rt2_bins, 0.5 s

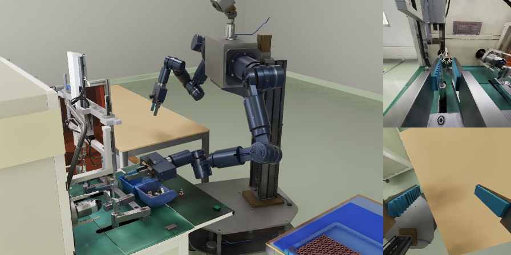R 380 -422 121, 31 2 -95, 0 -100 -2, 92. L 640 520 183, 95 30 -7, 31 -95 3, 16. Base. Camera 792 2012 917, -24 -91 -34, -97 25 0

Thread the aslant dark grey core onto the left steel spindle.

0 128 128 128 128 128 128 1 157 149 139 144 96 124 221 128 128 128
